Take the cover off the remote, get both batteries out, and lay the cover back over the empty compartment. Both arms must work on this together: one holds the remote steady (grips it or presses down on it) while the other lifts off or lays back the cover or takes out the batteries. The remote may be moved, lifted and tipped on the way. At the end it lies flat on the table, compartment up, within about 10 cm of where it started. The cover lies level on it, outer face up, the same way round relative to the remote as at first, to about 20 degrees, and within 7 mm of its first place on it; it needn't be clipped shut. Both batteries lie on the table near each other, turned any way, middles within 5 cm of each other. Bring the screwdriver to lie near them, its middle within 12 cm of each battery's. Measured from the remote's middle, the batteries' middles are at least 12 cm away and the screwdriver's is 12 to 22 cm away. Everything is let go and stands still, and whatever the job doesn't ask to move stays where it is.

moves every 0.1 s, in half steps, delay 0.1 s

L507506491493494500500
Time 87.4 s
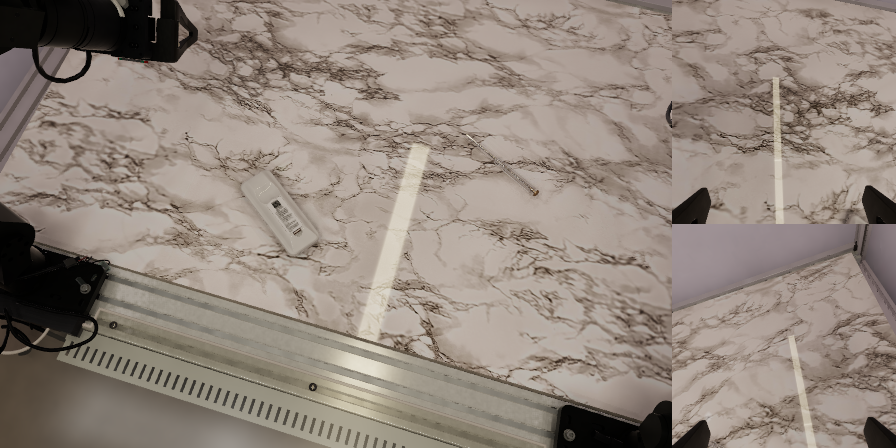C566 R617628341519558579587527459095 L452635373539574555591479465094

L515512482485486502500
L527520470474476503500
L533518465467466503500
L534510466464458502500
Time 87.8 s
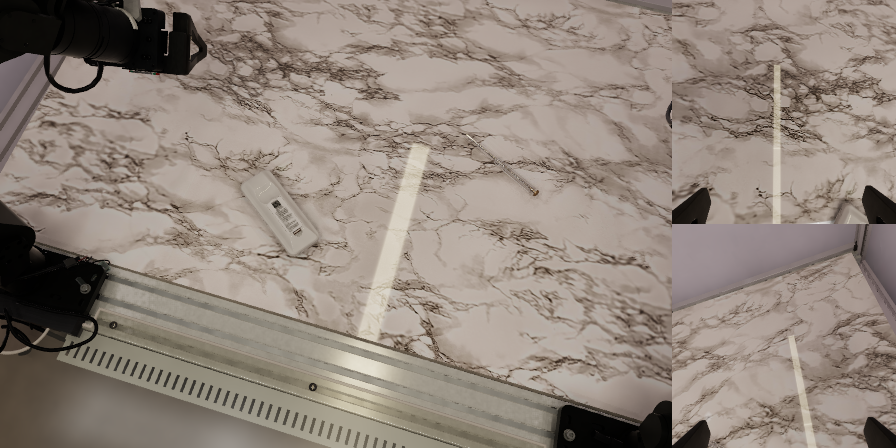C566 R617628341519558579587527459095 L457639368534581547593478471094

L528510465463452503500
L524514463461448504495
L522520459459448505495
L523520456460448507495
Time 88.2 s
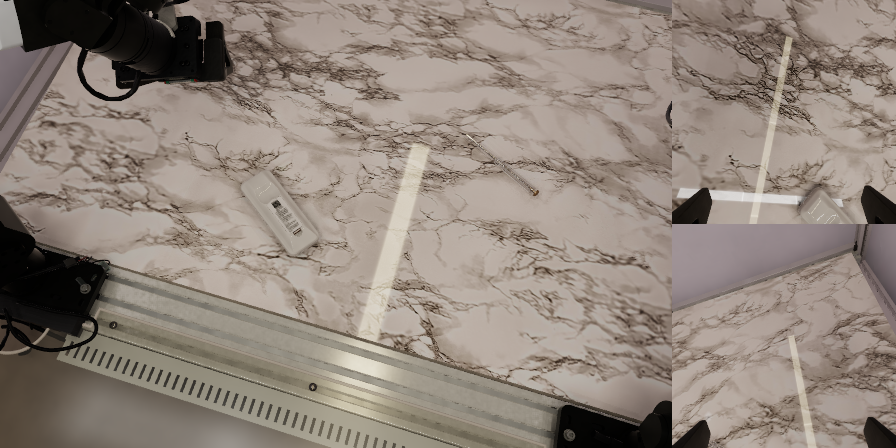C566 R617628341519558579587527459095 L464642362525590535597476493090

L525520455460448507500
L526518453460450507500
L526518450459450505500
L529520446456452505500
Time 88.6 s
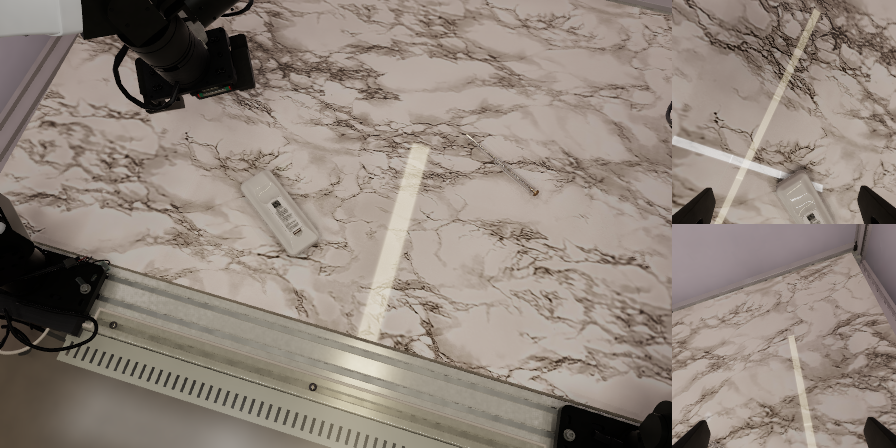C566 R617628341519558579587527459095 L470647357515596522597481518089

L531520442454452504500
L531520442455454506494
L529516443456458505494
L521510453465466504500
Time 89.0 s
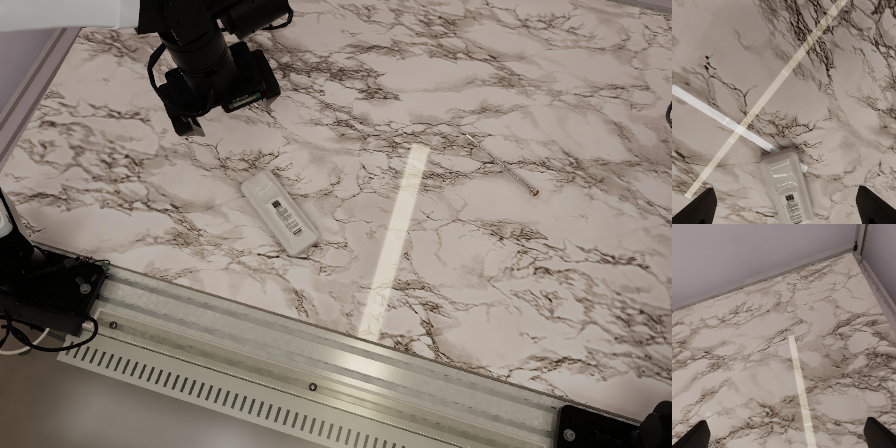C566 R617628341519558579587527459095 L475651351510599505591489540083

L517508458470472504500
L514506464476478502500
L512506470479482503500
L512504472481484504500
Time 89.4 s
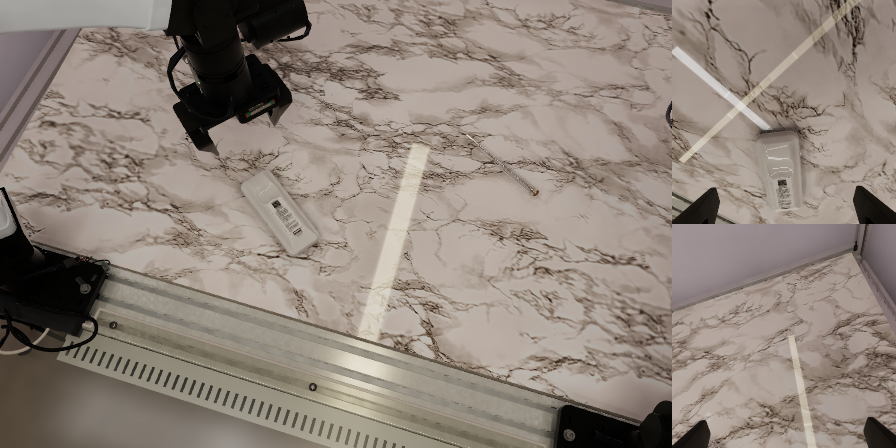C566 R617628341519558579587527459095 L478654347509599495586495551083

L510500478486488504500
L508502482489490502500
L504506484492494502500
L503510485492496502500
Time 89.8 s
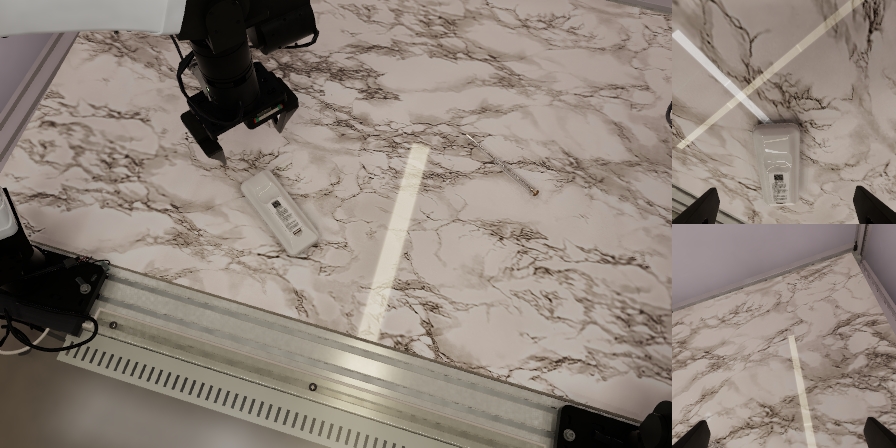C566 R617628341519558579587527459095 L480655346510599492584497555083

L499510487493498504500
L499510487495498503500
L496508489495498503500
L496506489496498505500
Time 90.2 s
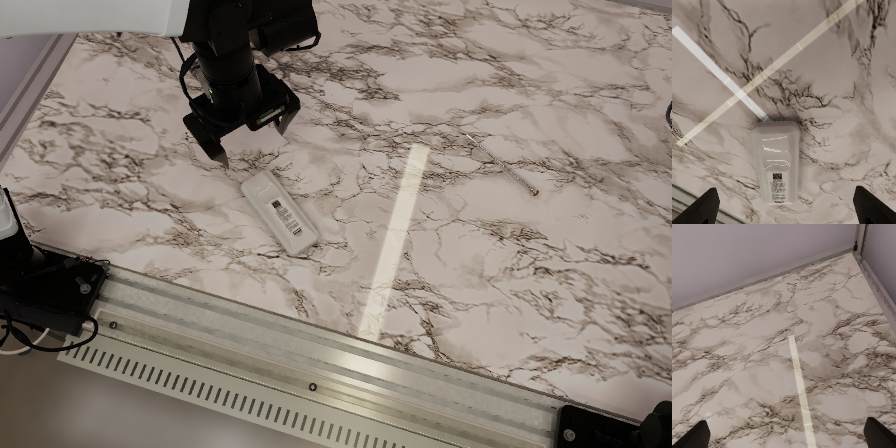C566 R617628341519558579587527459095 L480656345510599491583496555083

L493506488494498506500
L493506488494498506500
L493504488496498505500
L492502491
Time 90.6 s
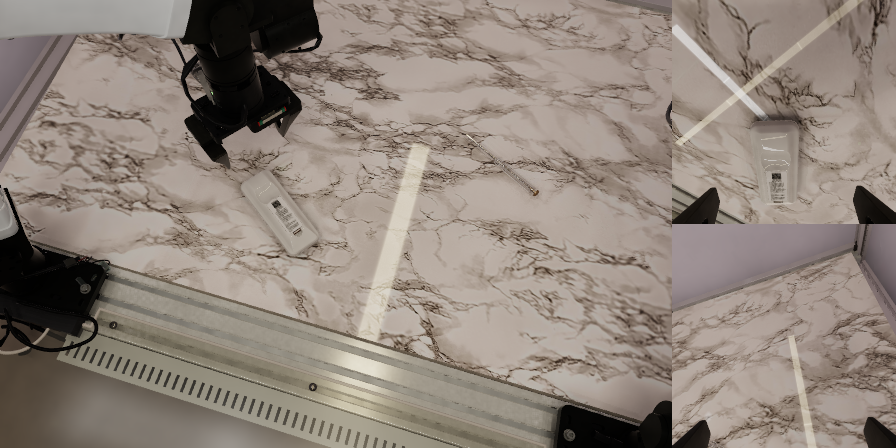C566 R617628341519558579587527459095 L481656345510599491583497556083

L494500494
L493500495
L494500497
L496500498
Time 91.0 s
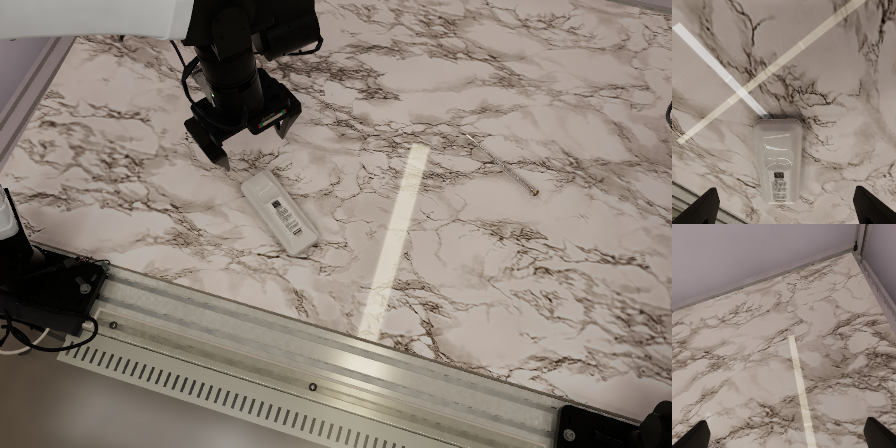C566 R617628341519558579587527459095 L480657344509599490583499556083

hold
hold
hold
L502518496493500495500
L503536494487500489500
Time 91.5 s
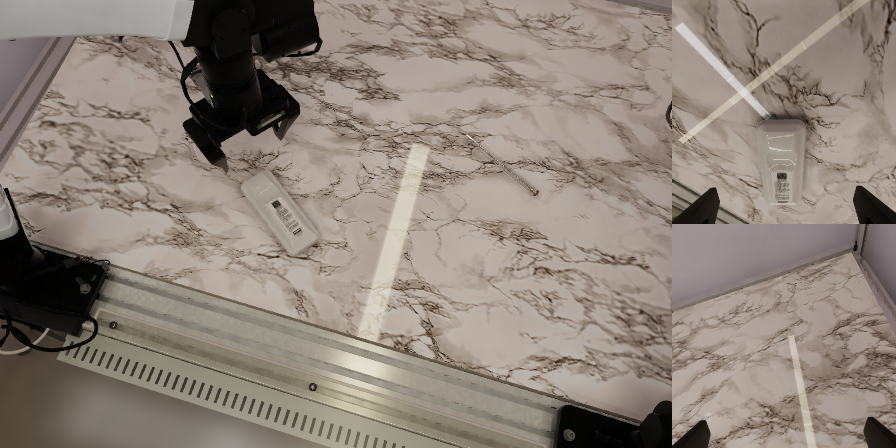C566 R617628341519558579587527459095 L479657343508599489583500556083

L506562487477500481500
L516574488473502474500
L522556501480502474500
L528548504485502474500
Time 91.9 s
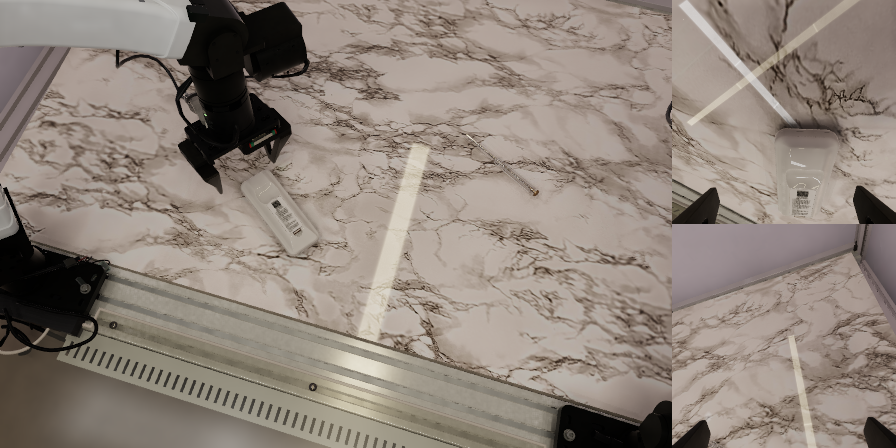C566 R617628341519558579587527459095 L477668339511596476582505557083

L533540504488504475500
L526536505492504479500
L521534508495502484500
L518524510499502487500
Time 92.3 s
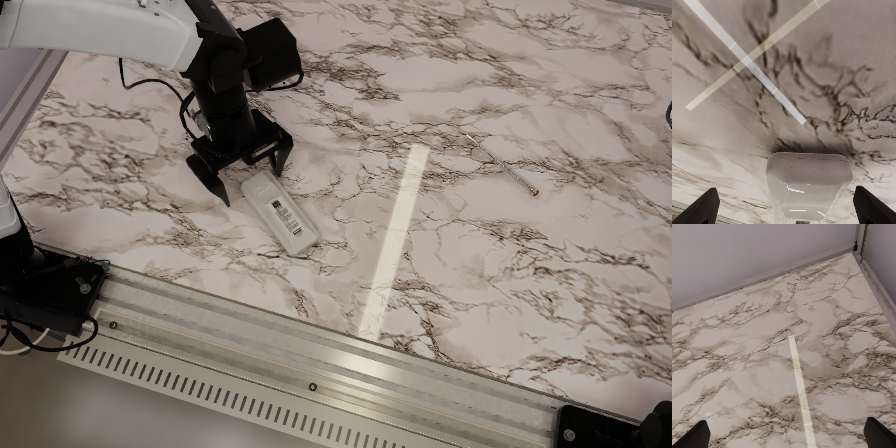C566 R617628341519558579587527459095 L479673338517594470582503557083

L517516513500502488500
L514510513501502490500
L512506512502502492500
L509504511500502493500
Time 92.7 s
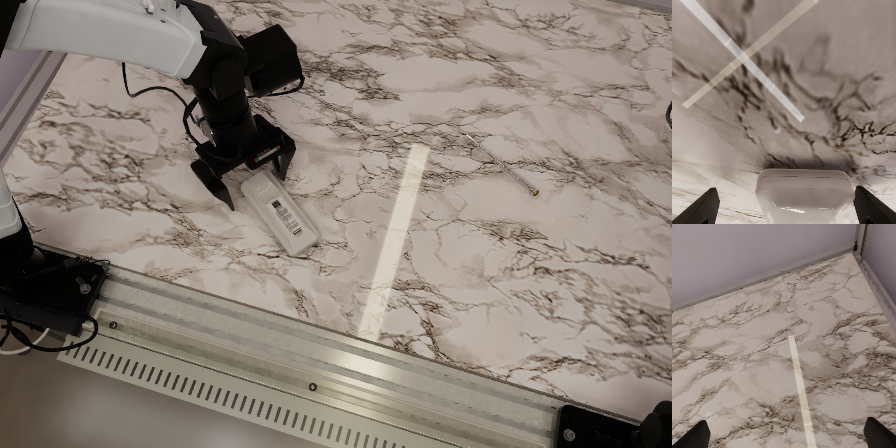C566 R617628341519558579587527459095 L480675338520593470582501557083

L507502512501502495500
L507502512501502495460
L506502510501502495460
L507500508500502496462
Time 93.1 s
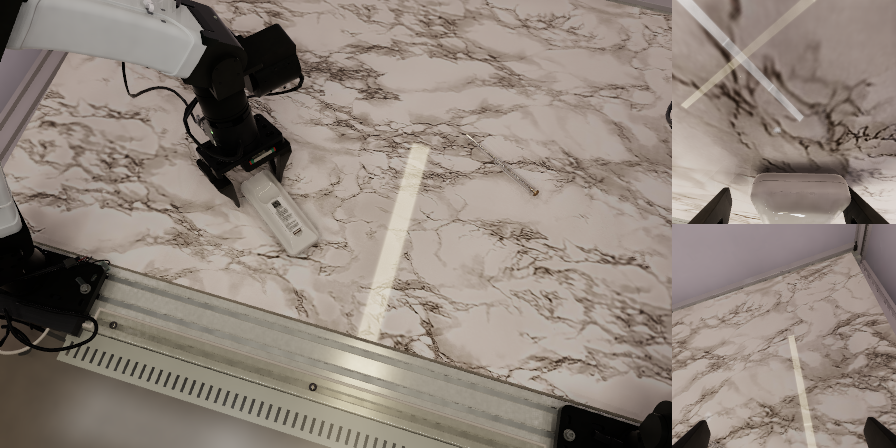C566 R617628341519558579587527459095 L480675339521593470583500556052

L505500504501500497479
L504500502502500499479
L504500502502500499479
L504488502
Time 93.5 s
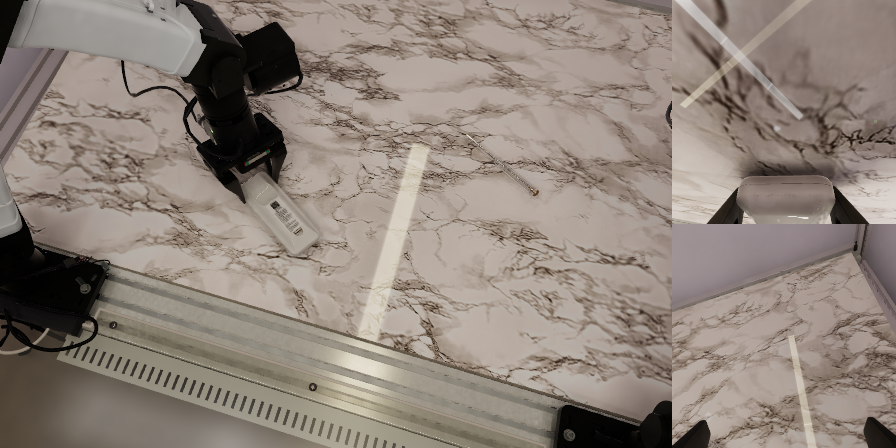C566 R617628341519558579587527459095 L480675339521593469583499556052

L504476502
L504464502
L504452502
L505454504
L501460502
L500466500
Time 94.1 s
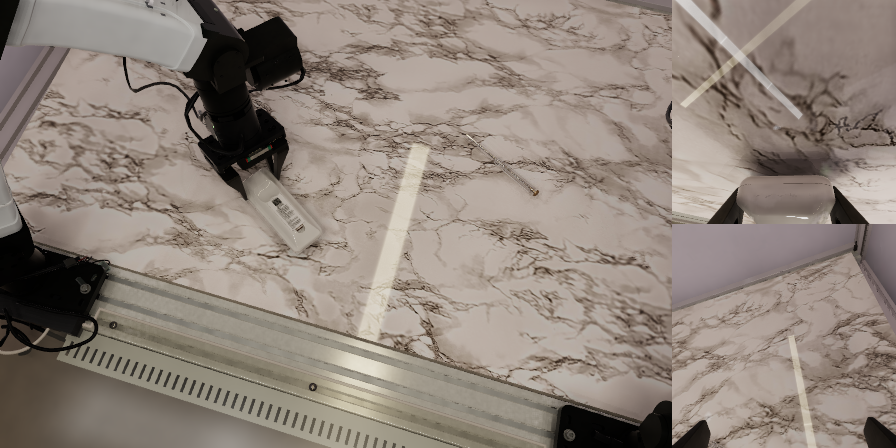C566 R617628341519558579587527459095 L481674339521593469583500556052

L500468500
L503468501
L504468502
L505470504
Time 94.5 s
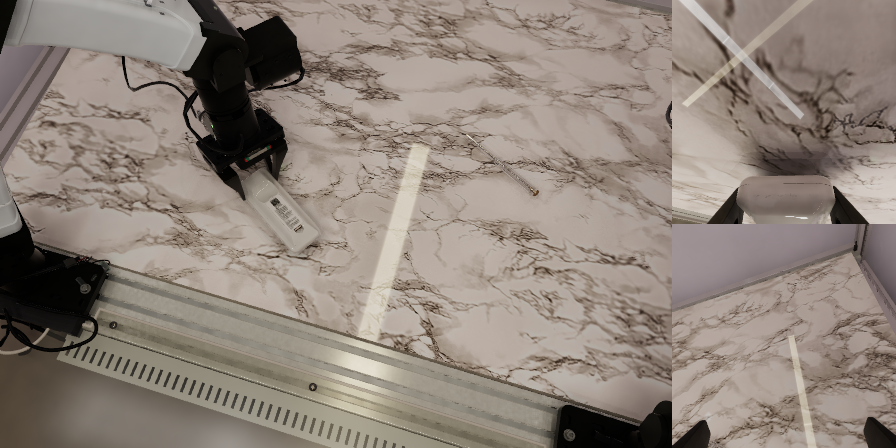C566 R617628341519558579587527459095 L480672339521593469583500556052

L504480502
L500492500
L497502499
L497504499
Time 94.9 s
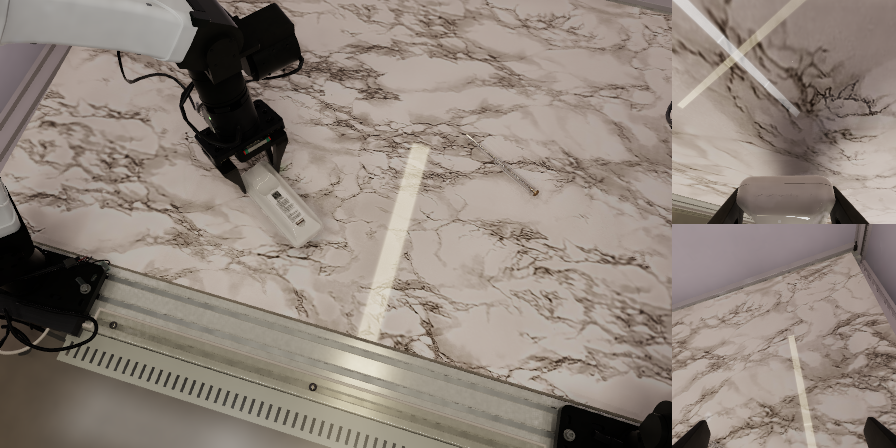C566 R617628341519558579587527459095 L481669340523593470583498556052

L500504500
L500504500
L501504502
L500504500
L500504500
L500504500
L500504500
L500504500
L504504500498510501490
L510504497498520501490
R479506496498492497500 L519504496498536501490
R456512491495482491500 L524506493499550503490
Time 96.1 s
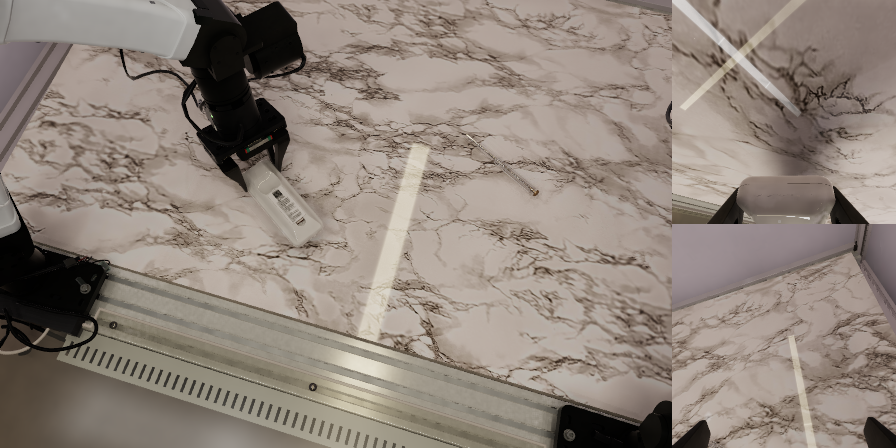C566 R617628341519558579587527459095 L483668341522593470586497552052

R431518485495472487492 L520506491499554503490
R414518481494464482492 L517506485498556504490
R423512480496468481495 L505506485498548504490
R426512481495468480495 L504506486496546505490
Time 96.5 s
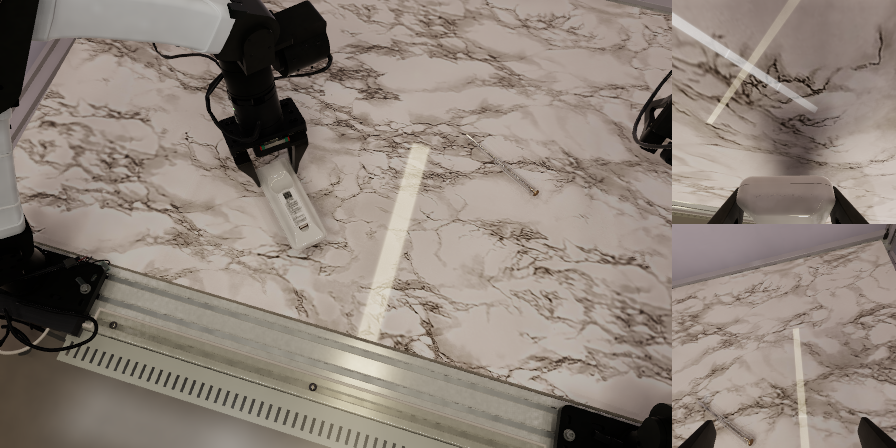C566 R604632339508560579594522473087 L488668340515593466595496530052

R426514481494468478495 L504506486497548506490
R435516480494472478500 L505506485497544506490
R434518478494472478494 L506506487497546506490
R433518477494470478494 L503506485497548506490
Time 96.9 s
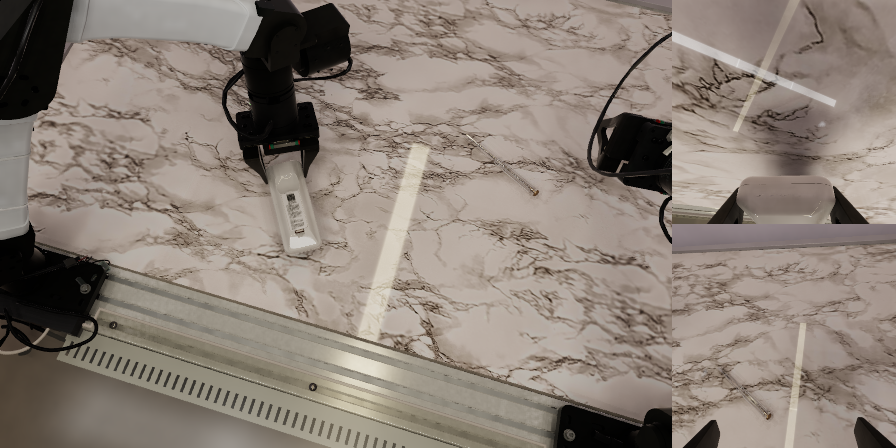C566 R592635337499562578599514490081 L491668339508593464599496510052

R437516479495472480500 L502506487497544506490
R434518478494470478495 L502510487497542506490
R432520479494470478495 L499512487497540506490
R439522483494474478500 L498512489497536506490
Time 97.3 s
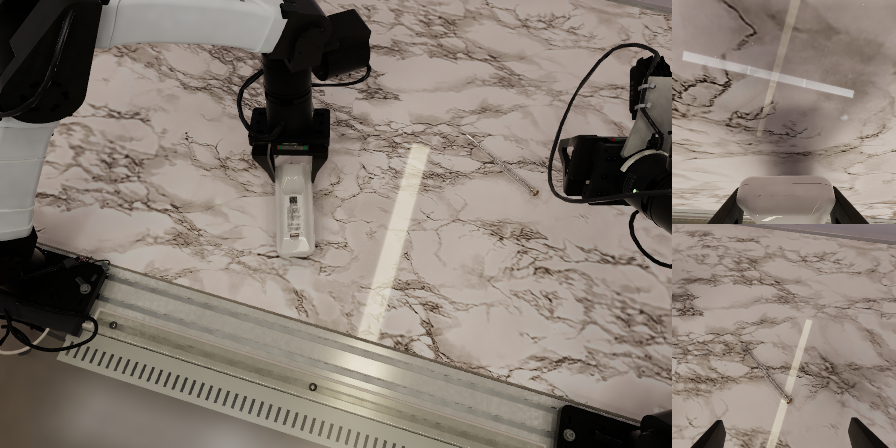C566 R579637334490565576600506507073 L494669338501593464600496491052

R436526482491472477495 L494520490497526506490
R434528483493472476495 L491528489495518507490
R438522485494472478500 L489532490495512507490
R432516487497470479495 L490532492497508506490
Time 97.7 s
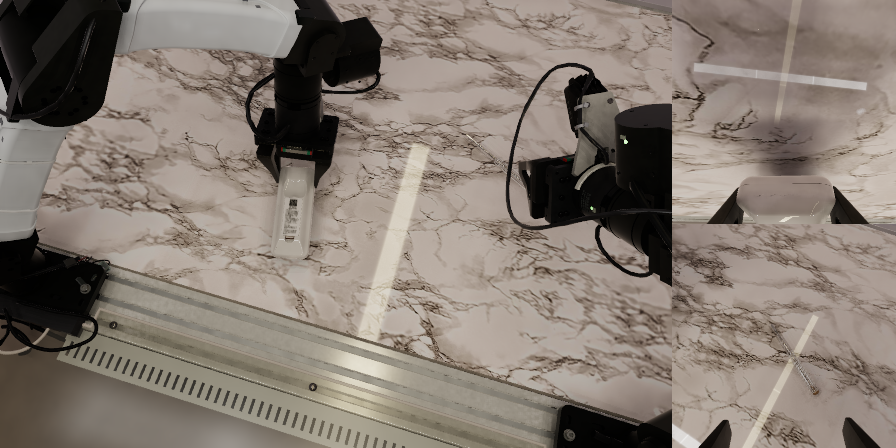C566 R566642331484570570597498525069 L494671338496593464598497482052

R431510489497470479495 L490528492498506504490
R433504493498472480500 L493524492498504504490
R426498497501470481494 L492526491498504504490
R425494498501470481494 L489526490496504505490
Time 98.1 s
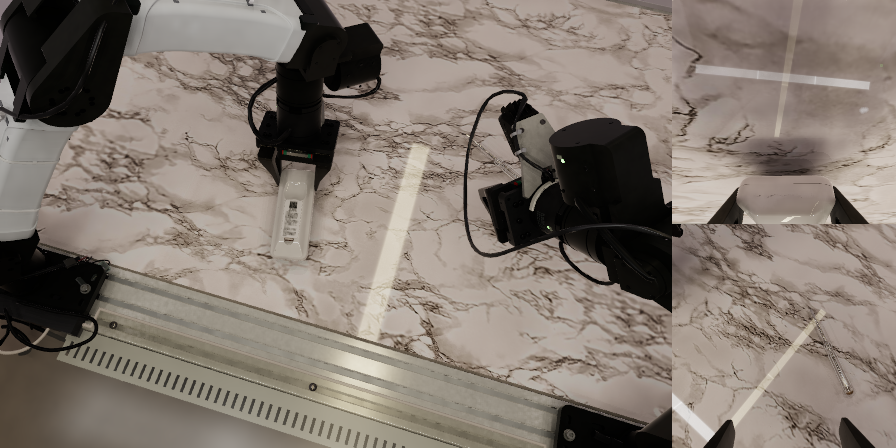C566 R555648328479575563591492541062 L495672338497593464598496481052

R429494498502472483500 L488528488497504506490
R424496496502470483495 L486528487495504507490
R424498496501470481495 L486526487495504507490
R427496499500470484500 L486524487495504507490
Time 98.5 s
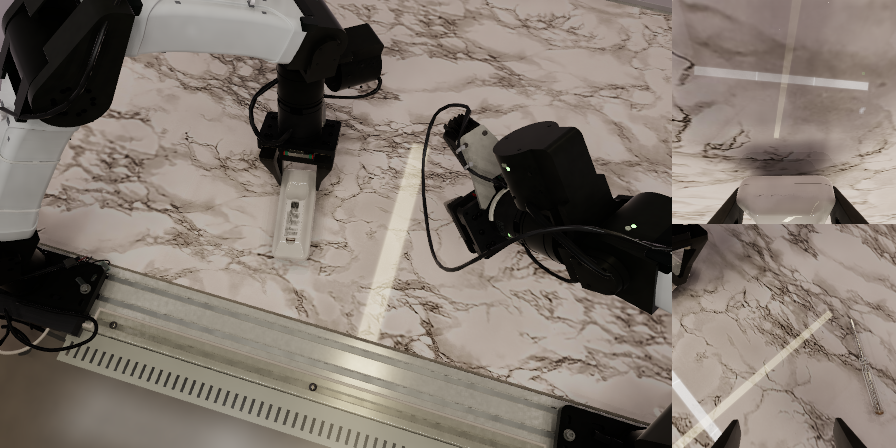C566 R543650325475579557582486556054 L495673338497593464598496481052

R424498496500468484495 L486522487495504507514
R423500494499468482495 L486520487497504506500
R423502492498468485500 L487518489497502506500
R417504488497466483495 L490512492498502504488
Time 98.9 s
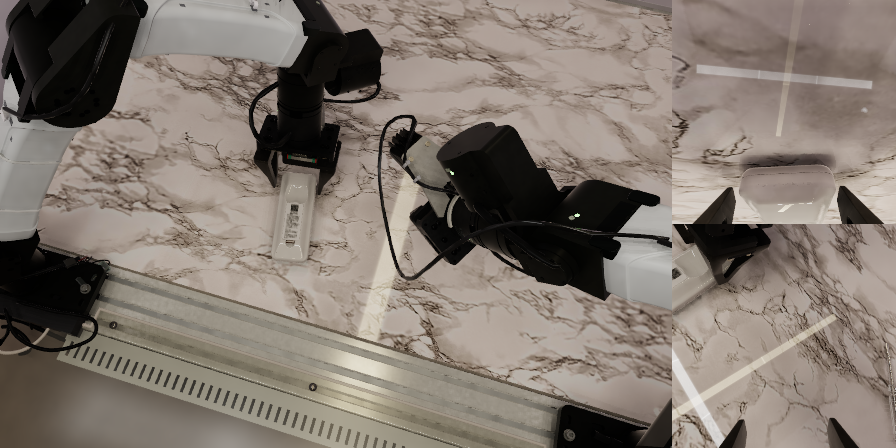C566 R531653324473582550570481568050 L493675337494593463598498480064

R417506486495464484495 L496506498498500501488
R423504487496466486500 L500502500500500500492
R417504486495464484494
R418508483494464482494
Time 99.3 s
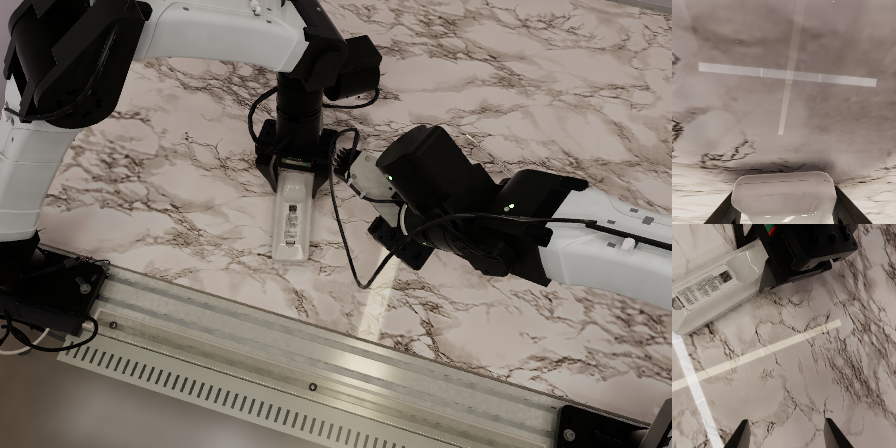C566 R519656322472586543557479579043 L493676337494593463598498479054

R421506484495466484500
R419510480493464483495 L498502501500500500476
R421512477492462482495 L498502501500500500476
R426508481493466483500 L498502501500500500477
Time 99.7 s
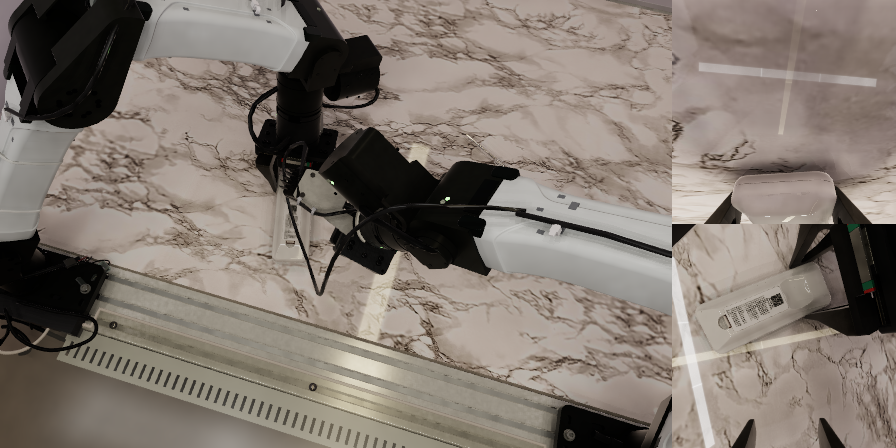C566 R506659320472589535541478588036 L493676337494593463598498479054

R428512480493464483495 L498502501500500500477
R437514479493468483495 L498502501500500500477
R445510486495472487500
R456514489496476489500
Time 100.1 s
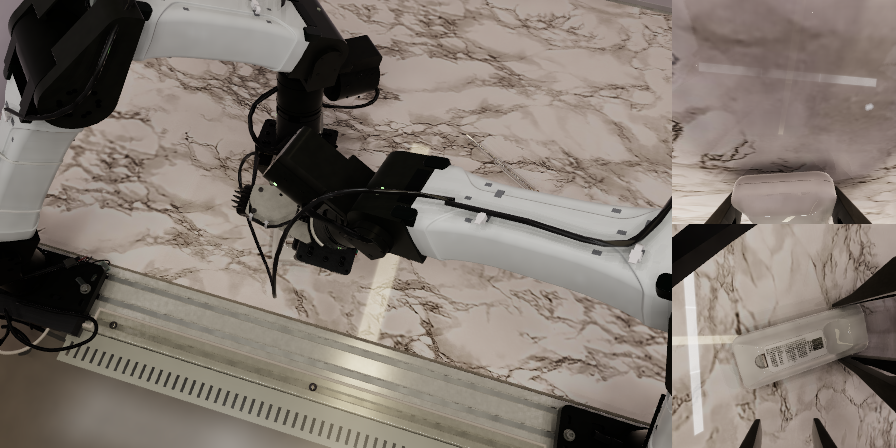C566 R495663318473592529526478594031 L493676337494593463598498479054

R467512491496480489500
R469510495495484491500
R477510500497488495500
R484508500498490497500 L499504498
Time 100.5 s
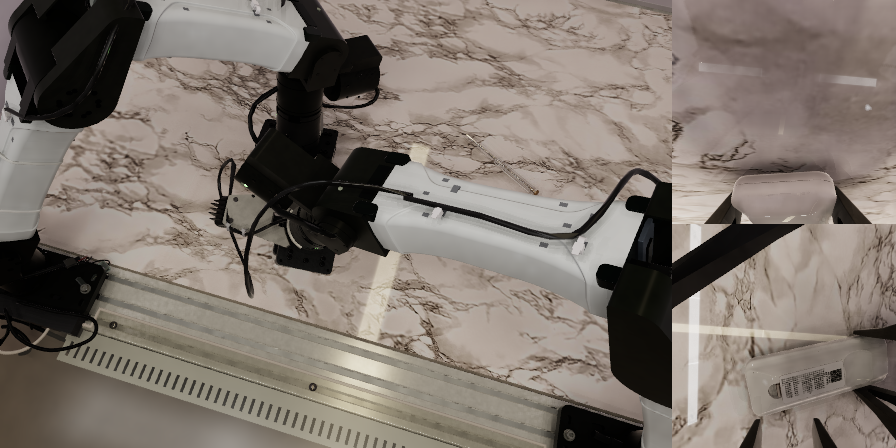C566 R490666318475593525519479596031 L493676337494593463598498479054

R488508500499492498500 L499504498
R488506503499494498500 L499506498
R486504508 L497508499
R484504512 L497508499
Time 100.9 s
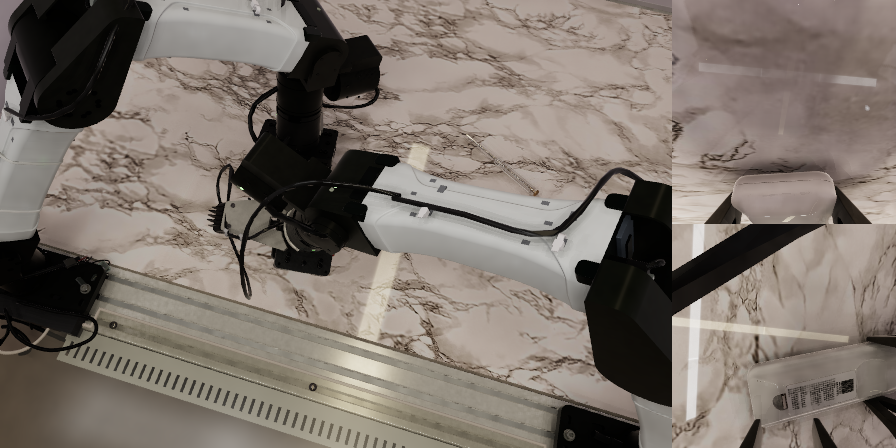C566 R490669318476594524516480597031 L493676337494593463598498479054

R485500511 L497508499
R486496508 L497510499
R485490506 L496508498
R485486506 L496508498
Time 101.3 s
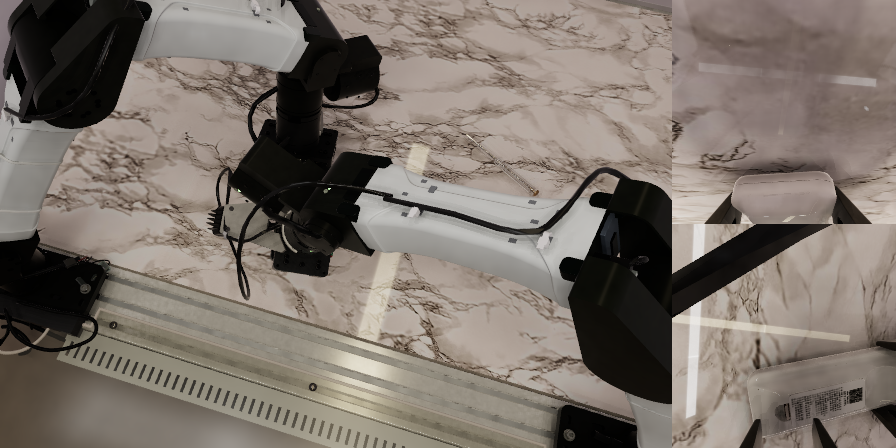C566 R490671318477595523515480597031 L493676337494593463598498479054

R485486506 L496508498
R487488505 L496508500
R493494504 L496508500
R498500501 L497508499
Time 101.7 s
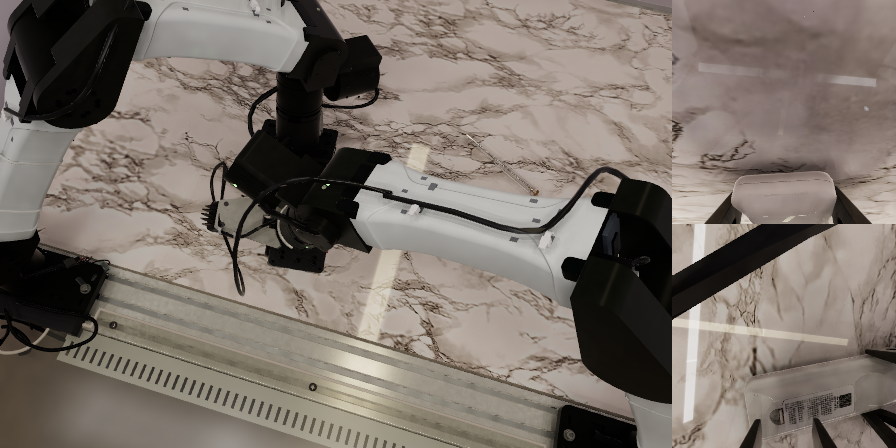C566 R488669319474594524515479597031 L493676337494593463598498479054

R502504499 L496508498
R503504498 L496508498
R503502498 L496508498
R503502498 L496508498
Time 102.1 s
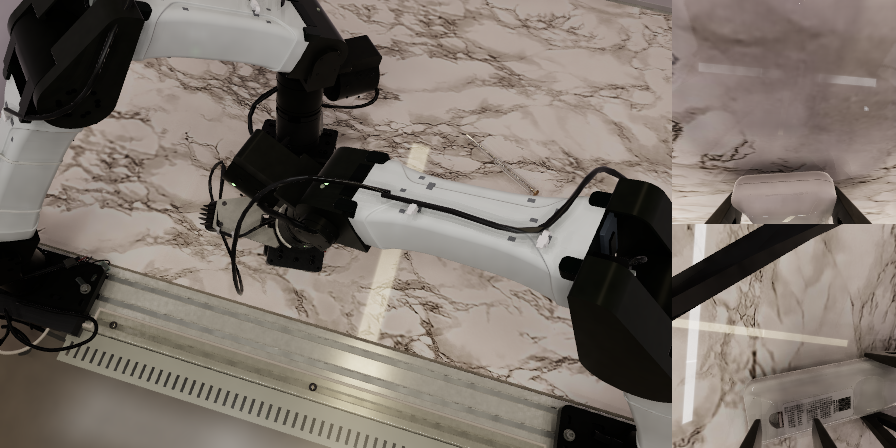C566 R488669319475594523514480597031 L493676337494593463598498479054

R503502498 L496508498
L496508500
L496508500
L497508499
L496508498
L496508498
L496508498
L496508498
L496508498
L496508500
L496508500
L496508498
L496508498
L496508498
L496510500
L497512499
L496514498
L496516498
L496516498
L496516500
L496516500
L496516500
L496516498
L496516498
L496516498
L497516499
L496516498
L497516499
L497516499
L496516500
L496516500
R502496503500496500500 L497508499
R503496505500492500500 L499500498
R504496507500490500500 L500494500
R505494509501488502500 L501496502
R509492511501486502500 L503496501
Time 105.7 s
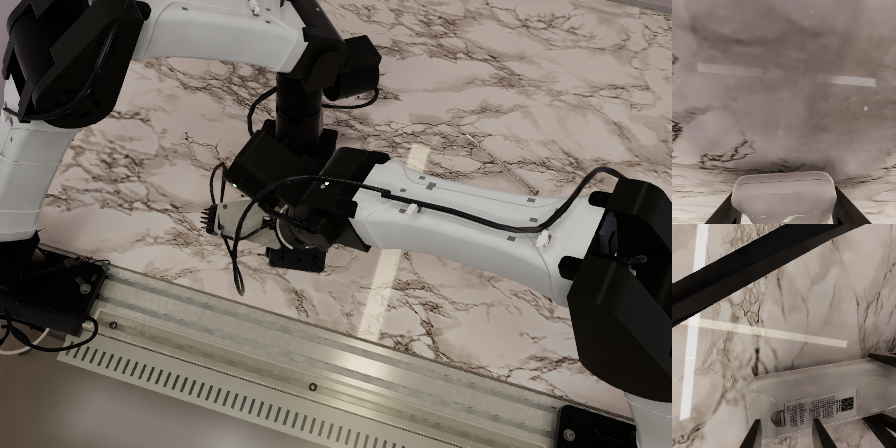C566 R488669319475594522511480597031 L493676337494593463598498479054

R506492510499490503500 L503496501
R500484512500494504500 L503496501
R496482509501496506500 L502496503499500503514
R495482507501498506500 L502496503
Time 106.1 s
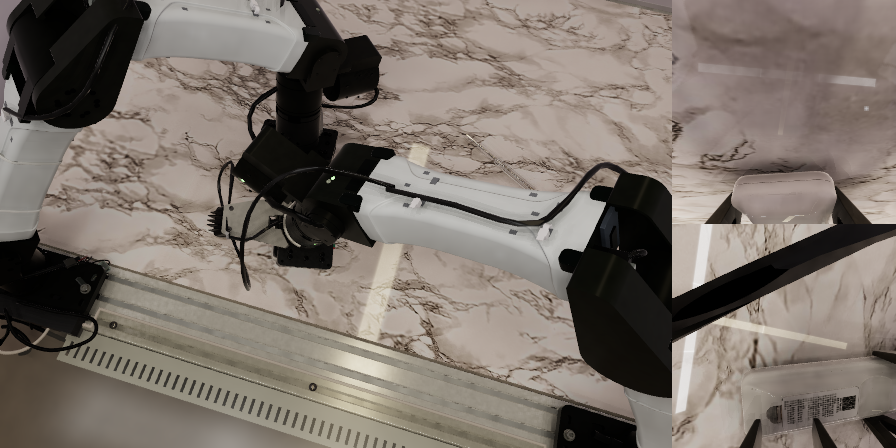C566 R490671319475595521507480598031 L493676337494593463598498479054

R495482507 L501496502
R495482507 L506496503502500499489
R495482507 L506496503501500497489
R494482506 L506496503501500497492
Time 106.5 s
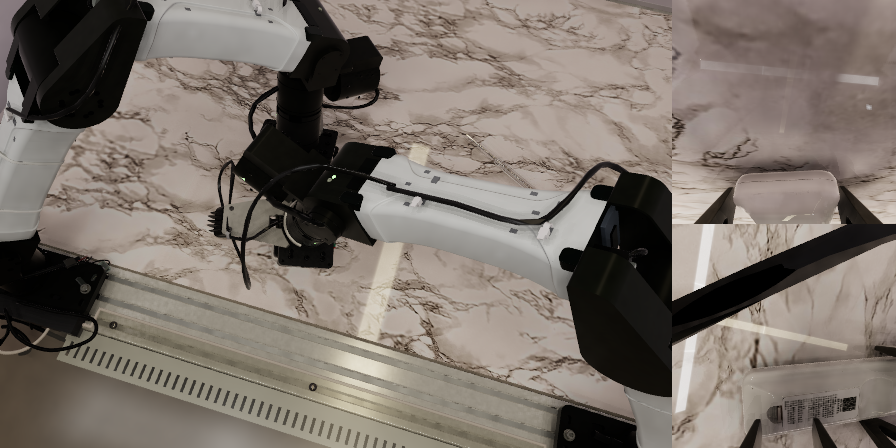C566 R490671319475595520506481598031 L493676336493592462598499479056

R494482506 L504496502
R493484504 L504496502
R493486504 L504496502
R495492503 L504496502502492499500
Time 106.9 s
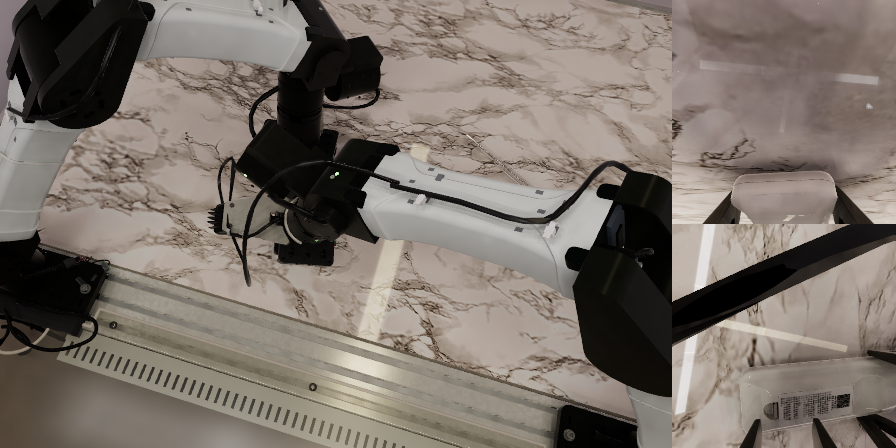C566 R489669320473594520506481598031 L493676336493592462598499479055

R497498502 L505496501502486499500
L504496502502480499500
L505498501502476499500
L503498501503480498500
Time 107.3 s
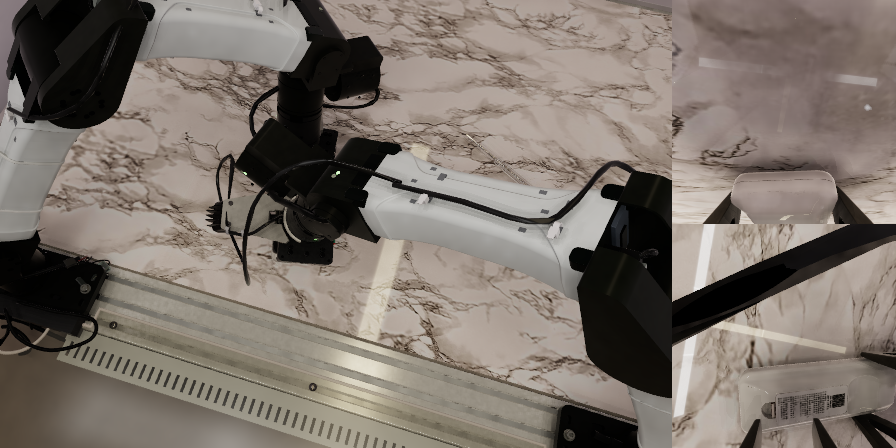C566 R489668320473594521507480598031 L493675336493592461599500483055

L503498501502486496500
L502498503502490496500
L502498503502492496500
L502498503502492496475
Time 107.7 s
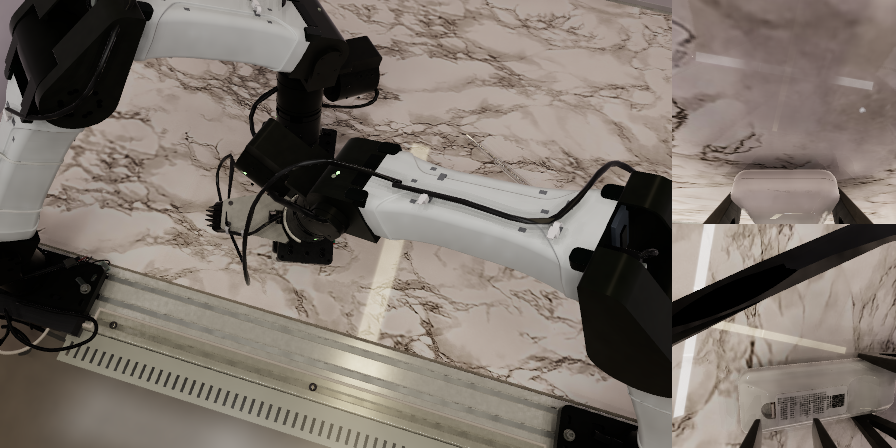C566 R489668320473594521507480598031 L493675336494592461599500487055

L502498503502494496475
L501498502502496496479
L502498503501498497479
L502498503502500499479
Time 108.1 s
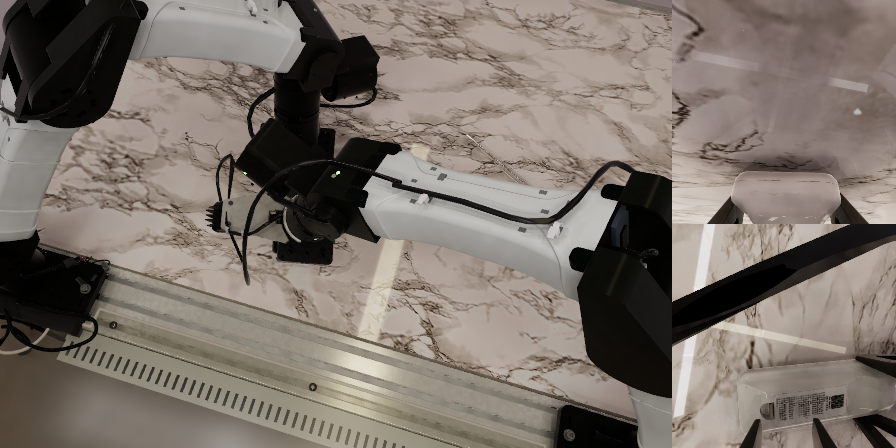C566 R489668320473594521507480598031 L493675336497592461599499490051

L502498503
L502498503
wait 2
L501500502
L501502502
L501506502
L501510502
L501512502
L501514502
L501514502
L501514502
L501514502
L501514502
L501512502
L501512502
L501512502
L501512502
L501510502
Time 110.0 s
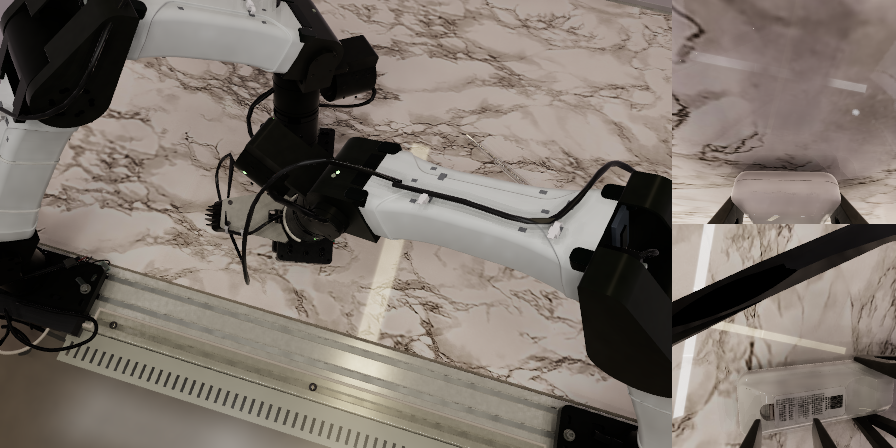C566 R489668320472594521507480598031 L493676336497592461599499490051

L501512502
L501512502
L501512502
L501512502
L501510502
L501510502
R501504502 L501512502
R502508503 L501512502
R505514504500498500500 L501512502
R506518506 L501512502
R507524505 L501512502
R510530501 L501510502
R513534499 L501510502
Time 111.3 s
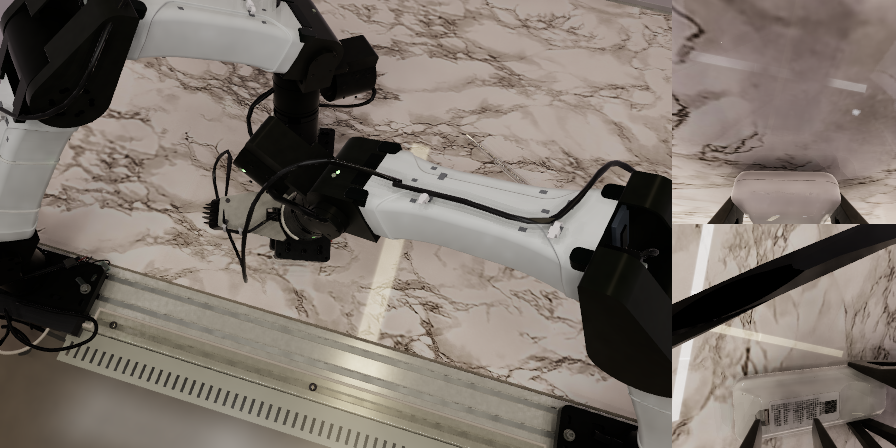C566 R487667321470593523506478597031 L493676336497592461599499490051

R516538495496500493500 L501512502
R518538494495500491500 L501510502
R519540493495500491500 L501512502
R519538493495500491500 L501512502
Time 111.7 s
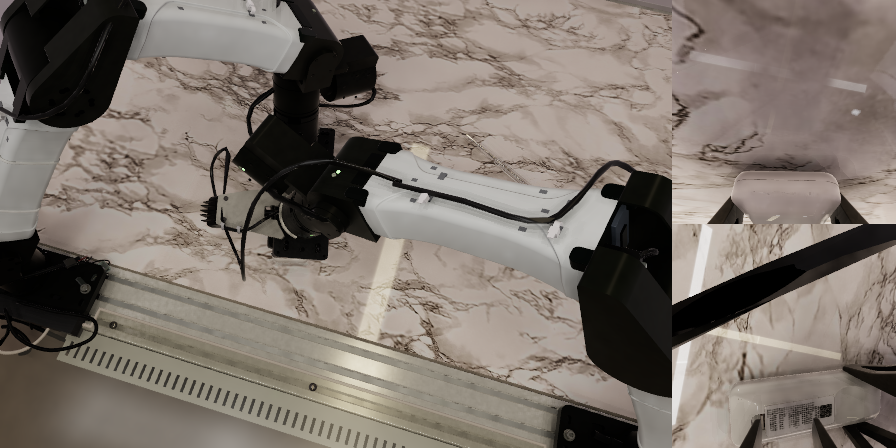C566 R487668322469592523506478597031 L493676336497592461599499490051

R519536493495500491500 L501510502
R519536493495502491500 L501510502
R519534493495502491500 L501512502
R516526495494502494500 L501512502
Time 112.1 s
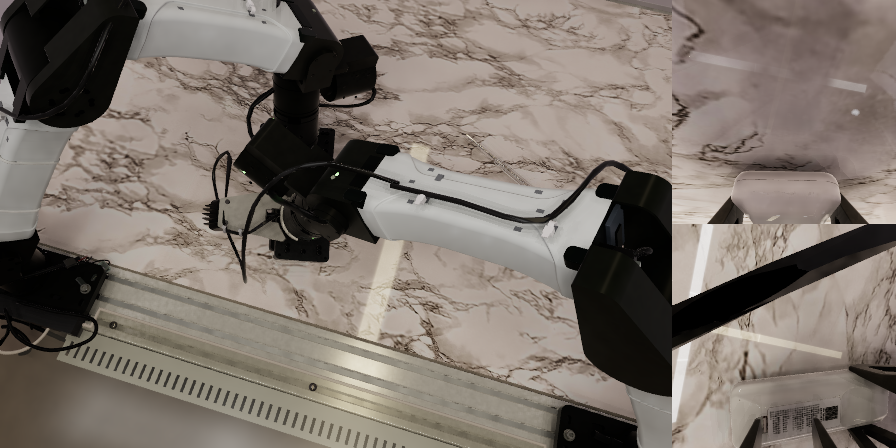C566 R488671321471593522505479598031 L493676336497592461599499490051

R509512499 L501510502
R505504501 L501510502
R505504501 L501512502
R504504500 L501510502
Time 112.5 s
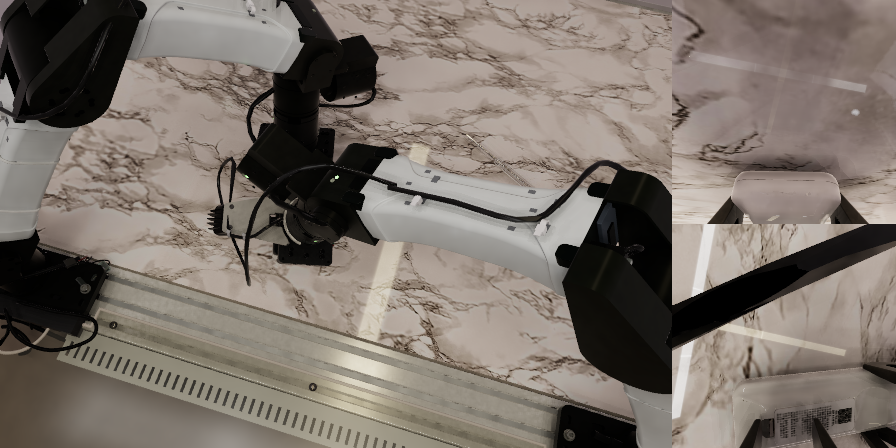C566 R488672321472594520505480598031 L493676336497592461599499490051

R504504500 L501512502
R504504500 L501510502
R504504500 L501510502
R504504500 L501510502
R504504500 L501512502
R504502500 L501510502
R504502500 L501510502
R504502502 L501510502
R503502505 L501512502
R503500512 L501512502
R503498517 L501510502
R501496522 L501510502
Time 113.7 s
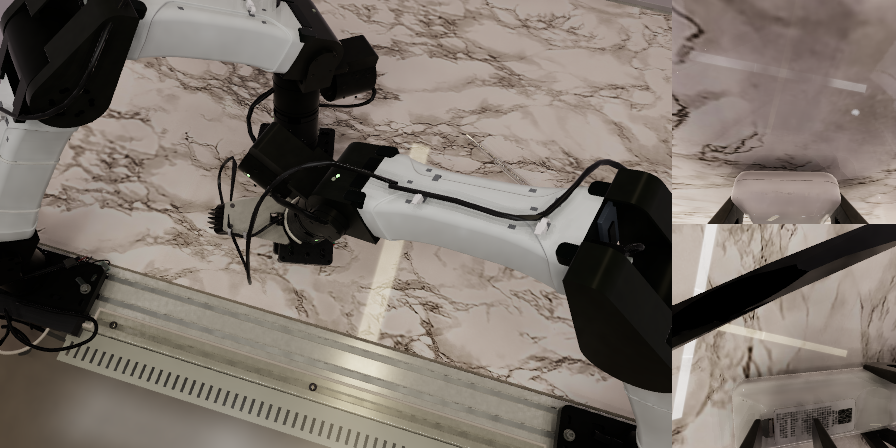C566 R488672321471594519505481598031 L493676336497592461599499490051

R502496527 L501510502
R502494527 L501512502
R501492525 L501512502
R501492525508500498500 L500512500
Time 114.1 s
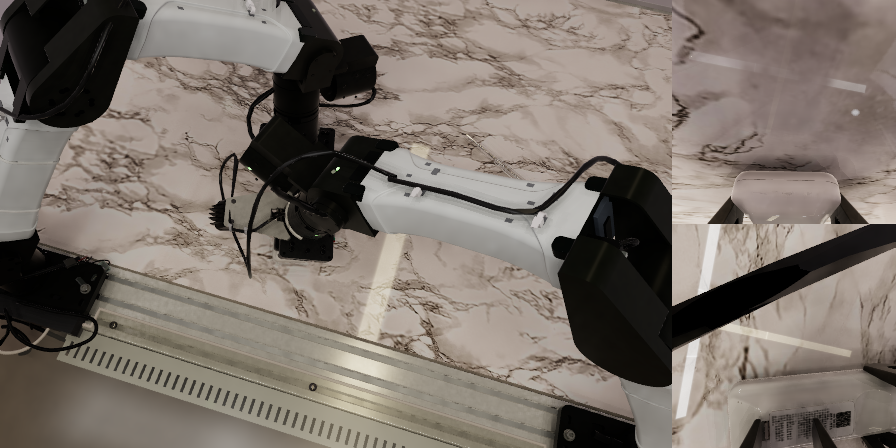C566 R489672321471594517506483598031 L494676336497592461600499490051

R501490525508500498500 L500510500
R501490525508500498500 L501510502
R501490525508500498500 L501512502
R501490525508500498500 L500512500
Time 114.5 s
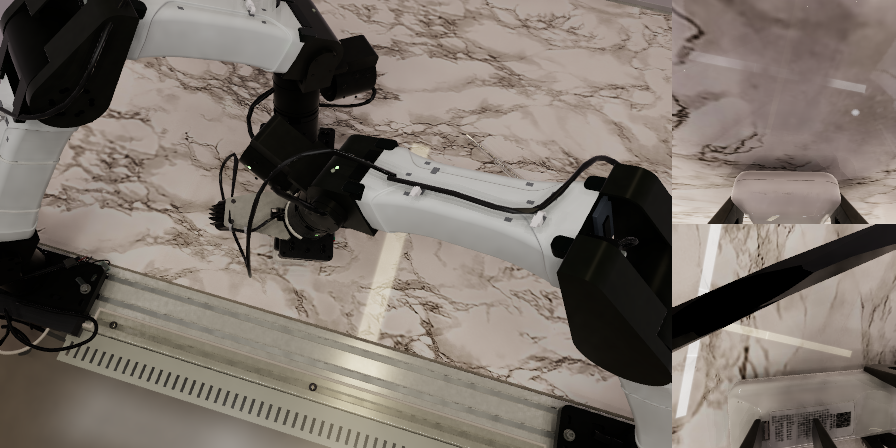C566 R489672321471594517505484599031 L494676336497592461600499490051

R501492525508502498500 L501512502
R501492522506502499500 L501510502
R499492519507502500500 L500510500
R499492519507502500500 L500512500
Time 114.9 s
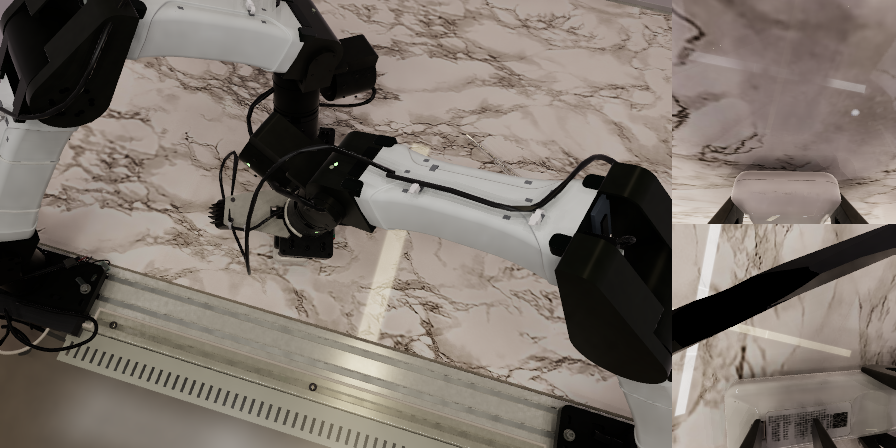C566 R489672322472594517504484599031 L494676336497592461600499490051

R499492519507502500500 L500512500
R501492518507504500500 L500510500
R501492518507504500500 L500510500
R500492516507504500500 L500510500
